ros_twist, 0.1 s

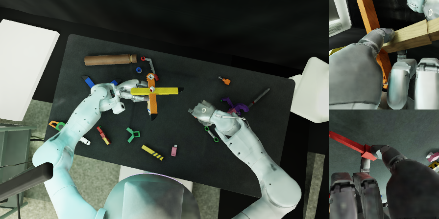R 428 -135 42, -6 6 -100, -71 -71 0, 10, tips -44 -87 194, -43 -105 195, -27 -79 96, -7 -82 91, 12 -87 82. L 468 82 221, -35 -89 28, 68 -45 -58, 14, tips -46 84 191, -49 112 194, -26 78 96, -7 82 92, 11 86 82. Camera 381 10 1287, 4 1 -100, 16 -99 0

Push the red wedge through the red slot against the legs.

right_twist: {linear: {x: 0.000, y: 0.000, z: 0.000}, angular: {x: 0.00, y: 0.00, z: 0.00}}
right_gripper: {position: 0.000}
right_thumb: {thumb_x: 0.000, thumb_y: 0.000, thumb_z: 0.000}
right_index: {index_x: 0.000, index_y: 0.000, index_z: 0.000}
right_middle: {middle_x: 0.000, middle_y: 0.000, middle_z: 0.000}
right_ring: {ring_x: 0.000, ring_y: 0.000, ring_z: 0.000}
right_little: {little_x: 0.000, little_y: 0.000, little_z: 0.000}
left_twist: {linear: {x: -0.012, y: -0.052, z: -0.001}, angular: {x: 0.54, y: -0.19, z: -0.36}}
left_gripper: {position: 0.000}
left_thumb: {thumb_x: 0.000, thumb_y: 0.000, thumb_z: 0.000}
left_index: {index_x: 0.000, index_y: 0.000, index_z: 0.000}
left_middle: {middle_x: 0.000, middle_y: 0.000, middle_z: 0.000}
left_ring: {ring_x: 0.000, ring_y: 0.000, ring_z: 0.000}
left_little: {little_x: 0.000, little_y: 0.000, little_z: 0.000}
